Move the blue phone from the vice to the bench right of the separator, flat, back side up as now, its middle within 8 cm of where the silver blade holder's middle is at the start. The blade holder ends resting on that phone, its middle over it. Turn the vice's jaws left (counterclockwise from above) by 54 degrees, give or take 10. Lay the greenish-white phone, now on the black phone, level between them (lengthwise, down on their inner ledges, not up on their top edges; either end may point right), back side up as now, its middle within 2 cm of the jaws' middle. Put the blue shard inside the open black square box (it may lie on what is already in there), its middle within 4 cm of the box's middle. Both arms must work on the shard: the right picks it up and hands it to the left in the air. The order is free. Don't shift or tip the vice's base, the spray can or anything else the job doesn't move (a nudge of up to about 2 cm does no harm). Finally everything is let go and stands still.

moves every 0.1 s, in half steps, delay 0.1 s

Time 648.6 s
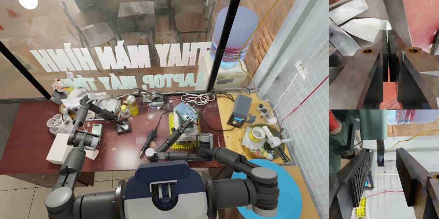C560 R535801403568499573500400499029e552775337 L410844421556583495582444492001e376745350

hold
hold
hold
R500500500500500500470 L496492500500500500540
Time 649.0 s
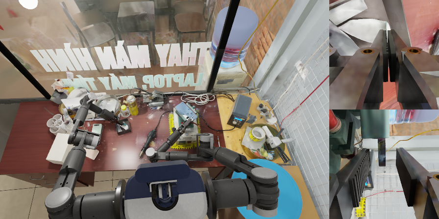C560 R535801403568499573500400499029e552775337 L411844421556583495582444492001e376744351

R500500500500500500470 L492482501500500500540
R500500500500500500483 L488470503500500500540
R500500500501500502493 L482460503500500500540e460542471
R502500499501500502493 L465454495508494503533e424600425
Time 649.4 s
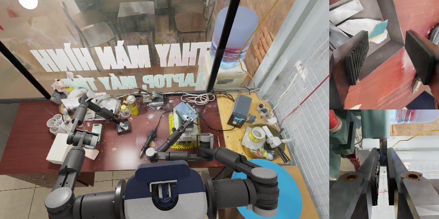C560 R535801403568499573499400500007e552775336 L410838422557582494582443492047e373746348

R500500500500500500493e502512488 L447452487516488507521e407620400
Re501514487 L430484466529480512507e402642356
R503506497 L429516458539474516500
L429532449537472517500
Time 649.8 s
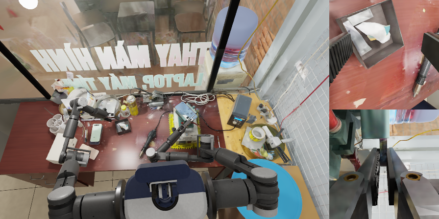C560 R535801403568500573500400499007e553776335 L398830420549585520587451494073e357770324

L430528451537472517500
L420526483537472515500
L409526511535472516500
L408526512534470514500e537558401
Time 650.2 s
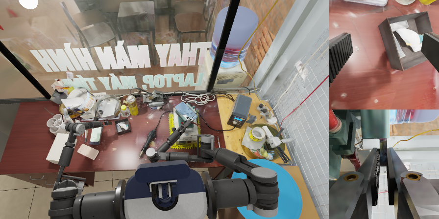C560 R535801403568499573500400499007e553777335 L383833417534580550592461500073e352787296

Re501512487 L405520511538472515500e557558401
Re500512485 L427532465533474512500
R501504497 L439540425531472511500
L464546400527476508500
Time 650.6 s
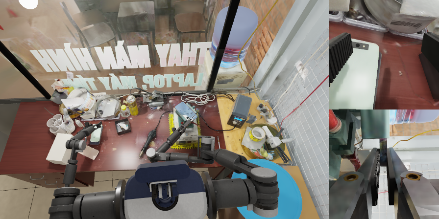C560 R535801403568499573500400499007e553778334 L364835417512564576595471510073e360797273

L483548390520480507500
L493542403513486505500e420450368
L510536414513496512500e488474391
L510538444501500508500
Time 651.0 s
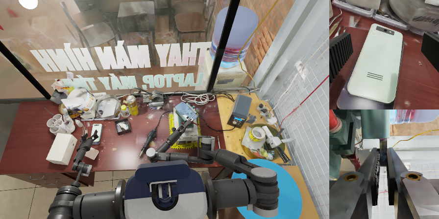C560 R535801403568499573500400499007e553778333 L359842397496550587595475518073e361796245

Re500508489 L502516484
Re501508491
R501504497
hold
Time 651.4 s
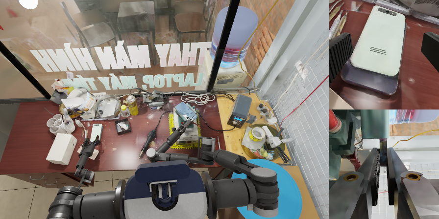C560 R535801403568499573500400499007e553779332 L359844396495550587595475519073e363796240

hold
hold
R505500502500492500493 L492506507501504502500
R510500504500482500493 L485512515500510504500
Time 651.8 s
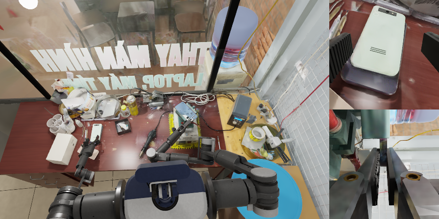C560 R535801403568500574500400500007e556779333 L359844396496549587595475519073e363796240

R522502511500470500493 L482518514499510507500
R527502513502462499493 L484520513499508507500
R528500515502458499493 L495526509500506506500
R531502518500458500493 L502526504500504506500
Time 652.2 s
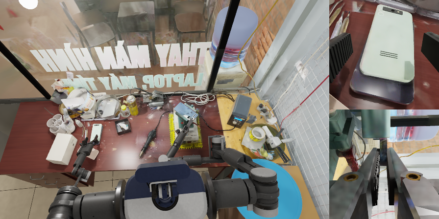C560 R539802405549500587501400499007e575783338 L356847399499549587597479513073e356793243

R527500519500458500493 L504520500e500502504
R531498522501460497493 L503504501
R527498524501458497493
R525498524502458499493
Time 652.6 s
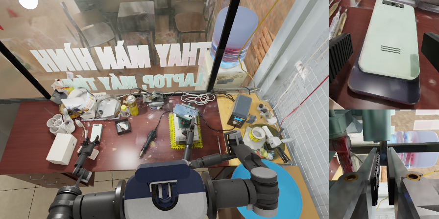C560 R542802409518500598501400500007e601779344 L356850399499550587597480512073e356794244

R523498525502460499493
R526498526501462497493
R523496525501466497493
R518496523501470497493e568424524
